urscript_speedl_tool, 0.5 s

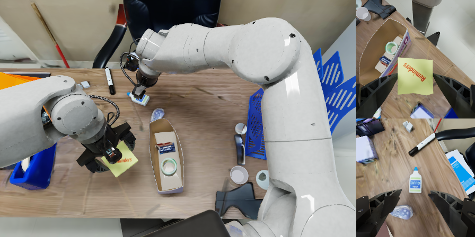R -131 675 442, -32 94 13, 40 1 92, 67. L -171 594 156, 15 98 -16, -74 0 -67, 75. Camera 770, 0 90 43, 100 0 0

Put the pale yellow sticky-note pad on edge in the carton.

speedl(in_tool([0.000, 0.000, 0.000, 0.00, 0.00, 0.00]), a=5) # right
rq_move(38) # right
speedl(in_tool([0.092, -0.127, 0.027, 0.25, 0.00, -1.17]), a=5) # left
rq_move(142) # left
